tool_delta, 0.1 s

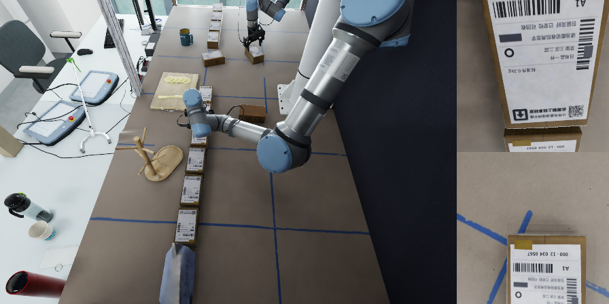R 195 929 1531, 16 99 6, -91 17 -37, 88. L -132 922 864, 2 88 48, -100 0 4, 87. Camera 1003, 1 82 57, 100 -1 0

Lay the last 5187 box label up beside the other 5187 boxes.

R501504517508501501500 L500500500500500500501
